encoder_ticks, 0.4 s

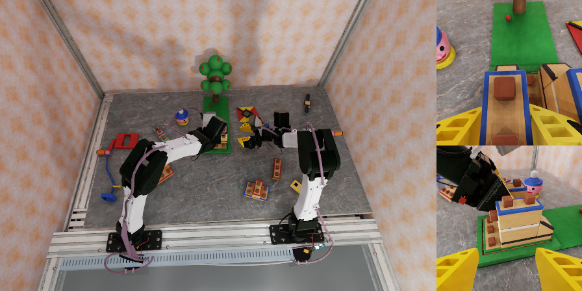R joints 3 112 56 16 -68 -38, 401 -128 92, 23 94 -25, 97 -24 -1, 56. L joints -40 118 81 -13 -30 -29, 434 13 77, 75 -1 -66, -4 -100 -2, 37. Camera -175 4 956, 52 -3 -85, -5 -100 0
2082,3327,2688,2226,1275,1614,56,1595,3396,2971,1904,1705,1716,37

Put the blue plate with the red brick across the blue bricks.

2082,3327,2688,2226,1275,1614,56,1589,3350,2979,1871,1705,1708,36
